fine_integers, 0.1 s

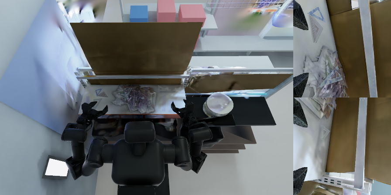R 418 -284 110, 90 22 -39, 23 -97 -1, 82. L 407 299 96, 84 -34 -42, -37 -93 2, 87. Camera -134 -42 1161, 48 0 -88, 0 -100 0
41809,-28419,11050,-24904,-2771,-16550,8203,40675,29851,9598,24348,-4459,15543,8713

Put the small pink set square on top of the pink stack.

44276,-26172,11501,-25642,-2686,-15786,7087,42534,27811,9721,24464,-5327,14593,7924
